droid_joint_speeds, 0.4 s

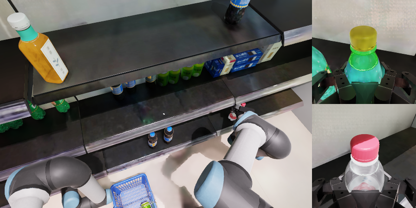R joints -242 27 43 -217 -67 -14, 558 -816 153, 71 -50 -50, -58 -81 0, 51. L joints -181 24 78 -252 -76 -8, 562 433 157, 84 22 -50, 26 -97 0, 58. Camera 145 2 1279, 49 -18 -85, -34 -94 1

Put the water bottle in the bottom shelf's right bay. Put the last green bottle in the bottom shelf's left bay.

[0.00, 0.00, -0.01, 0.00, 0.00, 0.00, 0.00, 0.00, 0.00, 0.00, 0.00, 0.00, 0.00, 0.00]
